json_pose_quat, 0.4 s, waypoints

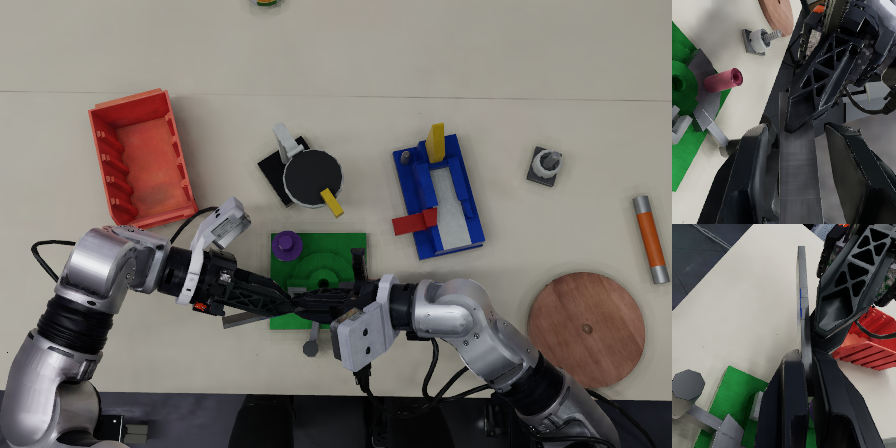R 213 75 126, 2 94 -33, 84 16 52, 5. L 217 93 131, -21 -93 -32, -43 -20 88, 32. Camera 146 33 851, 21 0 -98, 2 -100 0
{"right": {"position": [0.213, 0.075, 0.126], "rotation": [0.268, -0.396, -0.713, -0.512], "gripper": 0.005}, "left": {"position": [0.217, 0.093, 0.131], "rotation": [0.583, 0.774, -0.243, 0.046], "gripper": 0.032}}

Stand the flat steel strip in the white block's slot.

{"right": {"position": [0.219, 0.062, 0.125], "rotation": [0.283, -0.424, -0.704, -0.494], "gripper": 0.000}, "left": {"position": [0.226, 0.122, 0.153], "rotation": [0.565, 0.785, -0.243, 0.073], "gripper": 0.033}}
